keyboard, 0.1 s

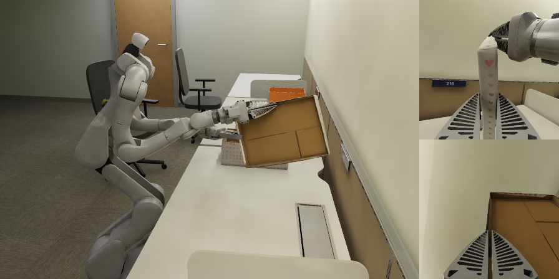R 275 419 1582, 97 -22 -1, 21 92 -34, 3. L 149 591 1662, 81 -4 -58, -58 -13 -80, 33. Base. Camera 912, 0 34 94, 100 0 0

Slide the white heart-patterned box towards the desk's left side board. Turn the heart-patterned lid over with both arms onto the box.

R> a5 r6 s3 i3 q1 l2 x3 L> r6 w3 i3 q2 l2 x33
